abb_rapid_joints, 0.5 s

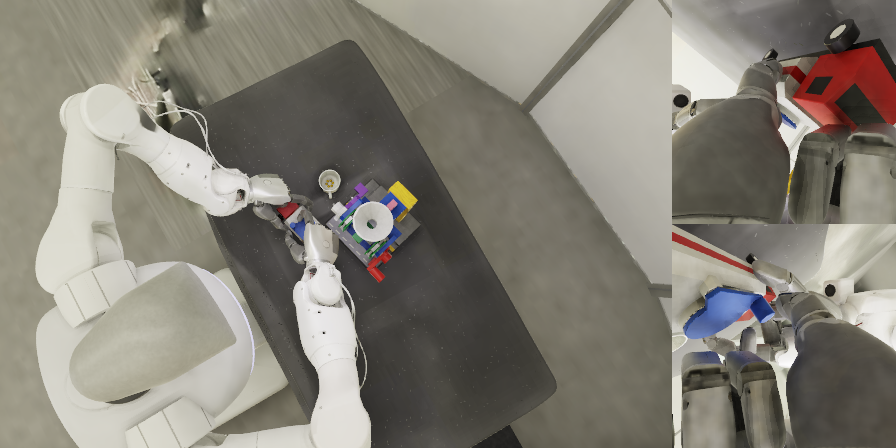R joints 94 -22 -33 95 -59 -21 -6, 380 129 117, -25 60 -76, -92 -39 0, 32, tips -49 -77 196, -46 -116 195, -23 -77 97, -4 -81 91, 15 -88 82. L joints 105 -58 -60 114 -62 -39 -12, 392 160 73, 13 -57 -81, 97 23 0, 66, tips -52 61 200, -52 141 199, -21 75 100, -1 76 94, 18 83 84. Camera 385 -87 1322, 8 14 -99, 87 -50 0
T_ROB_R: MoveAbsJ [94.3,-21.6,-33.5,95.1,-59.1,-21.3,-5.7], vmax, fine, tool0;
T_ROB_R: g_MoveTo 32.0;
T_ROB_R: Set_thumb [-49.1,-77.2,195.9];
T_ROB_R: Set_index [-45.6,-115.7,195.2];
T_ROB_R: Set_middle [-23.1,-77.4,96.7];
T_ROB_R: Set_ring [-3.6,-80.5,90.8];
T_ROB_R: Set_little [15.5,-87.7,82.0];
T_ROB_L: MoveAbsJ [105.3,-58.0,-59.7,114.0,-62.4,-39.2,-12.4], vmax, fine, tool0;
T_ROB_L: g_MoveTo 65.7;
T_ROB_L: Set_thumb [-51.9,61.4,200.3];
T_ROB_L: Set_index [-51.9,141.3,199.2];
T_ROB_L: Set_middle [-20.6,75.4,100.5];
T_ROB_L: Set_ring [-1.0,76.1,94.2];
T_ROB_L: Set_little [18.2,82.8,84.5];

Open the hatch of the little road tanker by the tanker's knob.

T_ROB_R: MoveAbsJ [93.3,-20.4,-33.6,94.2,-59.4,-22.0,-6.0], vmax, fine, tool0;
T_ROB_R: g_MoveTo 22.4;
T_ROB_R: Set_thumb [-47.1,-81.6,194.2];
T_ROB_R: Set_index [-44.0,-111.4,193.8];
T_ROB_L: g_MoveTo 23.1;
T_ROB_L: Set_thumb [-52.0,61.3,200.3];
T_ROB_L: Set_index [-51.8,141.1,199.3];
